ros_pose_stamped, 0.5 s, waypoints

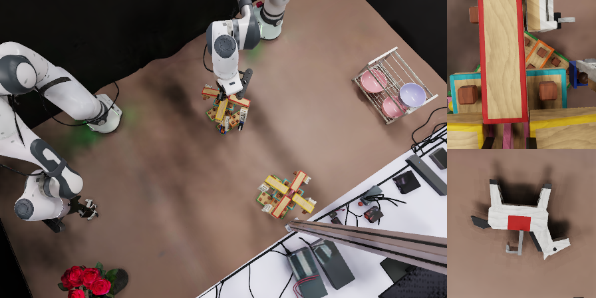R 367 -766 117, -3 8 -100, -93 -36 0, 87. L 312 29 284, 0 0 -100, 60 -80 0, 23. Camera 724 -233 1329, -19 12 -97, 53 85 0
right_pose: {position: {x: 0.3673, y: -0.7662, z: 0.1171}, orientation: {x: -0.823, y: 0.567, z: 0.034, w: 0.026}}
right_gripper: {position: 0.0871}
left_pose: {position: {x: 0.3122, y: 0.0290, z: 0.2844}, orientation: {x: 0.949, y: 0.317, z: 0.001, w: 0.001}}
left_gripper: {position: 0.0234}

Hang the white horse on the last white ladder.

right_pose: {position: {x: 0.3721, y: -0.7903, z: 0.1127}, orientation: {x: -0.796, y: 0.605, z: 0.027, w: 0.018}}
right_gripper: {position: 0.0876}
left_pose: {position: {x: 0.3123, y: 0.0288, z: 0.2844}, orientation: {x: 0.949, y: 0.317, z: 0.001, w: 0.001}}
left_gripper: {position: 0.0228}
